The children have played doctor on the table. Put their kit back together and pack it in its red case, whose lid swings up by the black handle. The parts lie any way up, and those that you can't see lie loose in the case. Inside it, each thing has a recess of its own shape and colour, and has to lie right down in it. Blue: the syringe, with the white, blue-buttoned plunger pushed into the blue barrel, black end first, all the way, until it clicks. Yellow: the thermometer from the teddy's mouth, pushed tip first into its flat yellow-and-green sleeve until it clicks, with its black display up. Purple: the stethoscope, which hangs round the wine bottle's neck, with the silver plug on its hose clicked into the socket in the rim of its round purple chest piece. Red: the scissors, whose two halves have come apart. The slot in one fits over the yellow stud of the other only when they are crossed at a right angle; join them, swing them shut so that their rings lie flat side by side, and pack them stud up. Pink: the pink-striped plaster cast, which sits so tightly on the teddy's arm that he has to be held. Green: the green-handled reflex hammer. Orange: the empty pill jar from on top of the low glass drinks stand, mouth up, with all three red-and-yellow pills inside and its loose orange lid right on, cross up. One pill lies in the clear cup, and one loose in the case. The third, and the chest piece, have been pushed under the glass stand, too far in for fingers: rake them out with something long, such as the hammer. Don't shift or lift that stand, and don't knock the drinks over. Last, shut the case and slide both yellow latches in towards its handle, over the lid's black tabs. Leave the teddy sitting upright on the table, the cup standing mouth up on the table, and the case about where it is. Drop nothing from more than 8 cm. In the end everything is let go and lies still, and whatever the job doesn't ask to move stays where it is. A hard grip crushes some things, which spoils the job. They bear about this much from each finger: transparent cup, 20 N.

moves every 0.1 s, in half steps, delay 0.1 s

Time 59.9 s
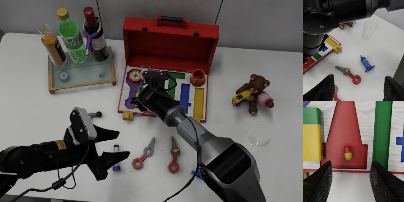C565 R502723349502593536600500492041 L483668299581551529546478414054

R494502497498500500495
R496502496498500500495
R498502498500500500495
hold
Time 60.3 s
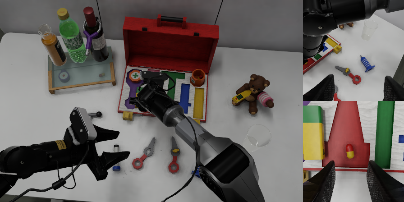C565 R501724349503594535600500491034 L483668299581551529546478414054

hold
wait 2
R503518508500488500500
R505532514500478500500
R505536516500476500500
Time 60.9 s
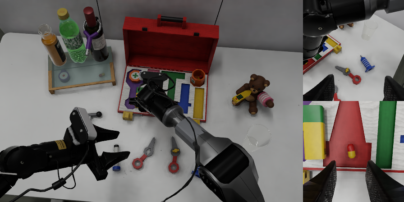C565 R500724349501594535600501494033 L483668299581551529546478414054

R507538515500480500500
R507534513500486500500
R507530513500490500500
R505522510500492500500
